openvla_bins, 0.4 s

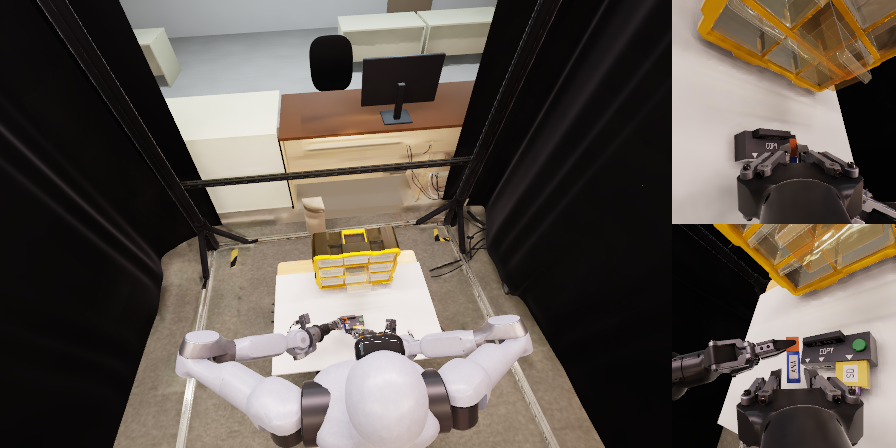R 59 477 1260, -68 4 73, 72 19 67, 33. L 39 443 1286, 65 -3 76, 67 -45 -59, 9. Camera 1383, -3 -63 -78

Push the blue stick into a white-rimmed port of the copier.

125 128 131 128 128 129 19 128 128 128 128 128 128 0
